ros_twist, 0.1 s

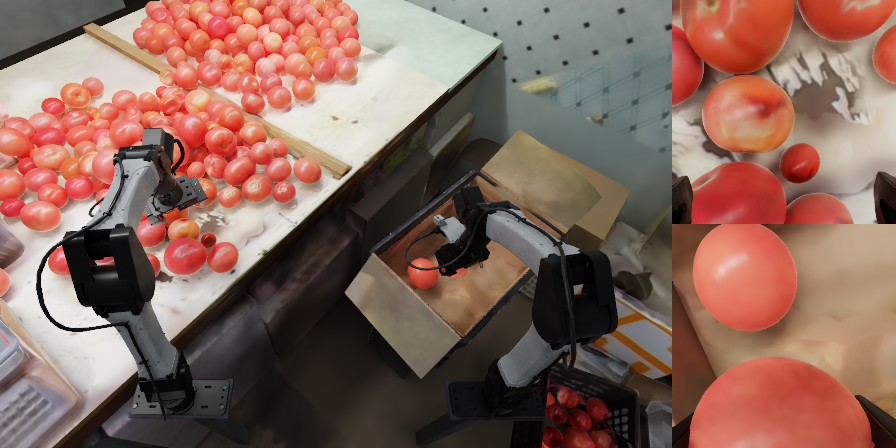R 303 -286 61, 7 4 -100, 44 -90 -1, 65. L 405 395 143, 24 6 -97, 52 -85 8, 91. Camera -165 27 923, 57 -2 -82, 0 -100 2

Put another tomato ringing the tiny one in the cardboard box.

right_twist: {linear: {x: 0.005, y: 0.003, z: 0.007}, angular: {x: 0.00, y: 0.00, z: 0.00}}
right_gripper: {position: 0.063}
left_twist: {linear: {x: 0.000, y: 0.000, z: 0.000}, angular: {x: 0.00, y: 0.00, z: 0.00}}
left_gripper: {position: 0.092}
